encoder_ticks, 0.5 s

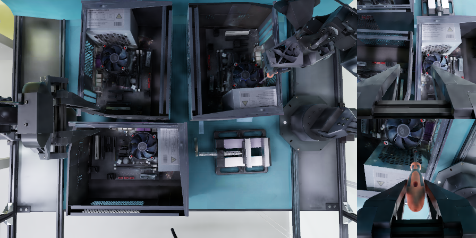R joints -39 -19 18 4 94 38, 144 -267 253, -10 1 -99, 23 -97 -3, 21. L joints 1 -42 25 -1 60 0, 2 186 353, 0 -71 -71, -100 -1 1, 41. Camera -19 14 830, 5 -2 -100, -1 -100 2
1603,1832,2257,2095,3118,2478,21,2061,1575,2330,2037,2735,2051,41

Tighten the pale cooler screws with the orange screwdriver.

1600,1830,2262,2099,3117,1758,0,2061,1575,2330,2037,2735,2051,42
